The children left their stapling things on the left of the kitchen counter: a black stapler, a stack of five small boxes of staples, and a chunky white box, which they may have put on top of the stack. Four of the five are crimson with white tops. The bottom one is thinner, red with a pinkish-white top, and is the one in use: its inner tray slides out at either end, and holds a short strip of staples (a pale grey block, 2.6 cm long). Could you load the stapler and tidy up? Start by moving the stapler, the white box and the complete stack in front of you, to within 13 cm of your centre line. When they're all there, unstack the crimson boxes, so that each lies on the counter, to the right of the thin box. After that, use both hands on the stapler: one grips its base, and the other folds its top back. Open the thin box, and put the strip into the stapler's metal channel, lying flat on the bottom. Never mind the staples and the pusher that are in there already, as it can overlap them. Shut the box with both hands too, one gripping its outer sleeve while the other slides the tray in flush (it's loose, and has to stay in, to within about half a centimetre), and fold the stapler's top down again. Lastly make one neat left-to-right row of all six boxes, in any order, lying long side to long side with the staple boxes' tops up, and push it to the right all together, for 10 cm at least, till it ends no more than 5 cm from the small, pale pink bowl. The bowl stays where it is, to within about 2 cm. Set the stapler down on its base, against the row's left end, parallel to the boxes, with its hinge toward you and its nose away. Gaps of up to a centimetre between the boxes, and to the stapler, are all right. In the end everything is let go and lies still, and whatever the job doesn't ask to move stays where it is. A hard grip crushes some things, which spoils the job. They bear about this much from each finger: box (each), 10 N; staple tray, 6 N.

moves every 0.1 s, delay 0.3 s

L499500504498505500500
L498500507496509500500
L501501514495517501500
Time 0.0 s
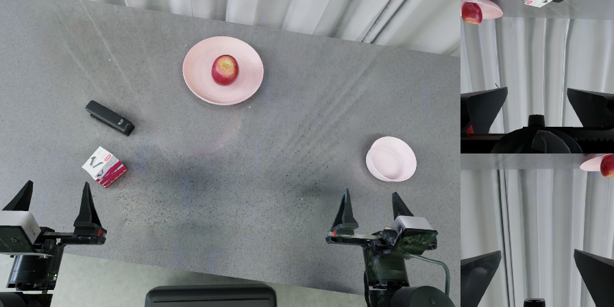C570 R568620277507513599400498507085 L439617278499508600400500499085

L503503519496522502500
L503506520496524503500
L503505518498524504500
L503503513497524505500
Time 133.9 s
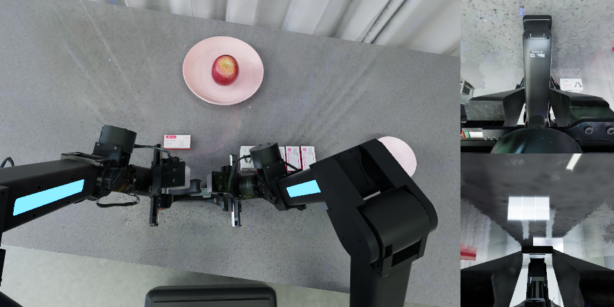C570 R495677286417556498503501400033 L485662285576565503496499600032

L501510500500500503500
L500509500
L500510500500499503500
L500510500500499503500
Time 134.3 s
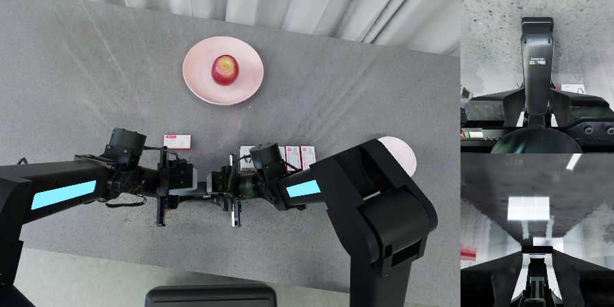C570 R495677286417556498503500400033 L487666286574568503496499600033

L500511500500499504500
L499508500
L498505500
L498503500
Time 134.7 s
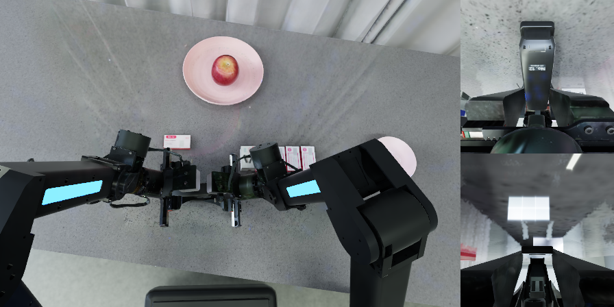C570 R495677286417556498503500400033 L488668286572569503496499600033

L498503500
L497503500
L497503500
L498502500
L498502499
L498502499
L498501499
L498501499
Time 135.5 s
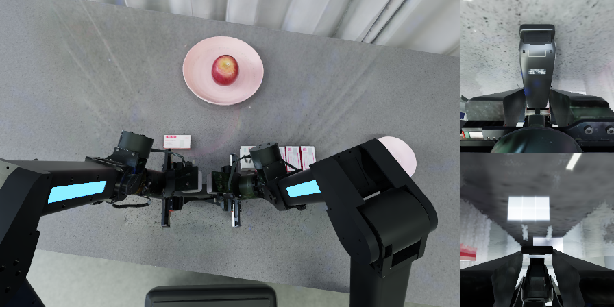C570 R495677286417556498503500400033 L489670286572570503496499600032

L498501499
hold
L498501499
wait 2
R501500500500500499514 L499501499500500500517
R501500501500500499513 L499501499500500500517
R500500500499500500508 L505496502501501497510
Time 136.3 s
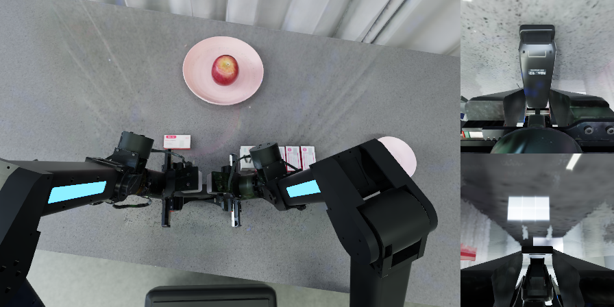C570 R495677286417556498503500400033 L489670286571570504496499600032

R499500497 L507494505502502497500
R499500497 L506495505502502497500
R499500497 L505496502501501497500
R499500497 L503498501
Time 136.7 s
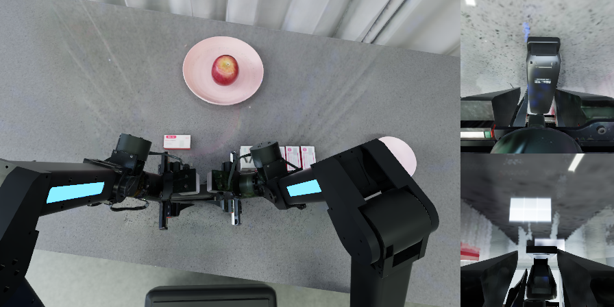C570 R495677288418557499502501400045 L486671284569572503494501600049

R506491497 L497488500
R514481498 L490477499
R515465504501500498500 L474470499500496499500
R510450510503499498500 L462470498500492498500
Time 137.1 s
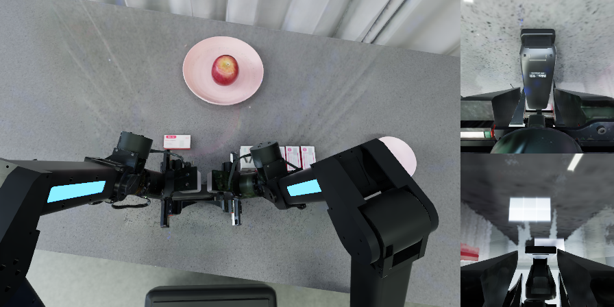C570 R496677287418557498502500400045 L488670285571571503496500600049

R495461516503498496500 L459478496500490498500
R485479521502498493500 L463485494499491498500
R481489521501499492500 L467488495499492498500
R478492524501500493512 L467487496500492498512
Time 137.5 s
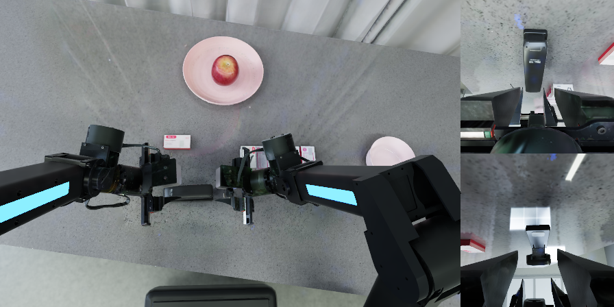C570 R502667288423564499501499400045 L477660286571569510488499599049

R475494528501500493512 L466486496500491498512
R473494529501500494507 L468487496500491498507
R474495528501500494500 L468487496500492498500
R476497526501500493500 L467486496500492498500
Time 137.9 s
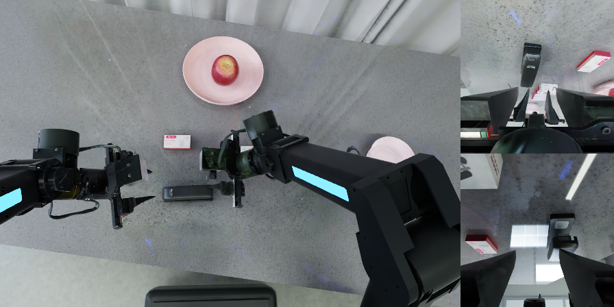C570 R497665296434575499501499400053 L463655286571568519475499597057

R477498525500500493500 L468485497501492498500
R477498524500500494500 L470485498501492498500
R479499521500501495500 L474487498501493498500
R480498517500501496500 L478489498501494498500
